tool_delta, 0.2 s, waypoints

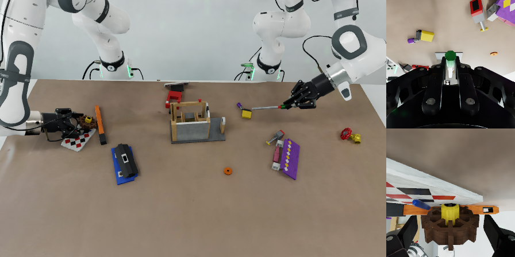R -417 826 641, 75 51 41, -49 1 87, 88. L 389 709 659, -70 71 -7, 10 0 -99, 17. Camera 853, 2 80 60, 100 -3 0

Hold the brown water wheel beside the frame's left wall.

R498500500501500500500 L500500500500500500483
